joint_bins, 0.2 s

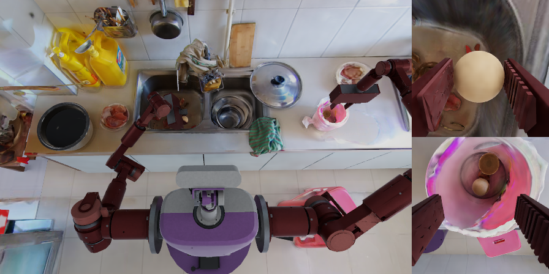R joints 56 45 -58 -67 126 78 4, 498 -617 186, -1 0 -100, 0 -100 0, 58. L joints 23 88 -49 -86 -48 104 26, 512 120 37, 6 -34 -94, -99 -17 0, 39. Camera 12 2 1221, 32 0 -95, -2 -100 -1

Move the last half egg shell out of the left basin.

128 128 128 128 128 128 128 160 127 138 131 111 129 142 107 99
